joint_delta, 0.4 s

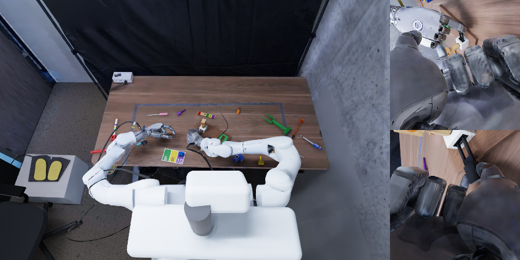R joints 3 -35 -103 -111 -80 -12 40, 490 55 34, 60 -32 -73, -52 -85 -6, 17, tips -48 -153 236, -46 -178 237, -25 -147 137, -3 -149 133, 15 -155 126. L joints 34 70 57 -80 -50 -34 -38, 447 198 150, -43 -84 -31, 84 -25 -48, 31, tips -72 147 227, -72 186 228, -35 153 129, -16 156 127, 5 164 120. Camera -160 41 1321, 48 2 -88, -1 -100 -2

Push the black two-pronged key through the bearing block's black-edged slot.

R492502491484479492518483t500500500i500500500 L455477493559497523443469t507512496i506487496r500500500
